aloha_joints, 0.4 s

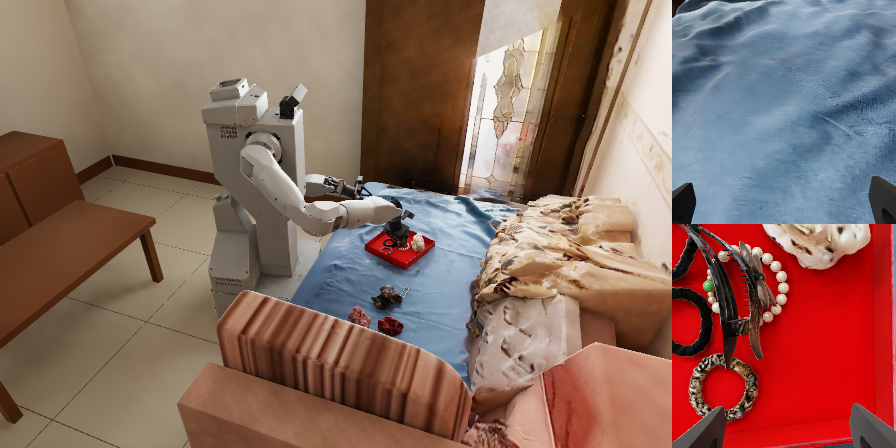R joints -81 -50 102 99 -83 -54 -1, 604 -137 102, 20 25 -95, 77 -64 -1, 65. L joints -31 4 2 -127 3 25 0, 445 244 73, 94 0 -34, -1 -100 -2, 89. Torso joints -625. Base. Camera 546 -1788 1302, -11 82 -56, 99 14 0
[-0.547, 0.073, 0.039, -2.216, 0.057, 0.441, -0.002, 0.99, -1.422, -0.865, 1.780, 1.721, -1.444, -0.945, -0.024, 0.72, -0.625, 0.000, 0.000, 0.000]

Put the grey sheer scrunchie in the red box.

[-0.547, 0.073, 0.039, -2.216, 0.057, 0.441, -0.002, 0.99, -1.420, -0.984, 1.755, 1.763, -1.326, -0.943, 0.084, 0.78, -0.625, 0.000, 0.000, 0.000]
